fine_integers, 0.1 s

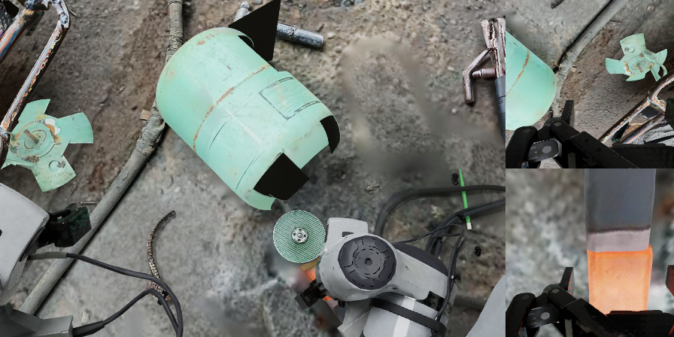R 220 -32 35, 0 0 -100, -44 90 0, 88. L 346 365 395, 48 2 -88, 1 100 3, 87. Camera 181 123 945, 31 -6 -95, -18 -98 0
22014,-3183,3530,-7054,30604,-46,8780,34607,36510,39465,279,26401,404,8711

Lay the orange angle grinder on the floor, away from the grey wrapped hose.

22215,-3059,2909,-7165,30554,35,4751,34607,36510,39465,279,26401,403,8780
